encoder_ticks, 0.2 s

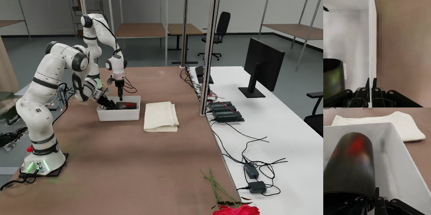R joints 45 36 32 -120 -89 115 144, 300 -16 58, 76 -7 -64, -8 -100 1, 12. L joints -31 11 -20 -143 3 159 127, 311 139 79, 1 -11 -99, -3 99 -11, 4. Camera 594 -1415 886, 3 87 -50, 100 -4 0
2555,2455,2410,682,1041,3355,3689,12,1698,2171,1820,421,2077,3855,3494,4

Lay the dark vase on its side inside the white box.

2564,2488,2405,698,1024,3356,3696,0,1698,2176,1822,422,2080,3856,3493,0
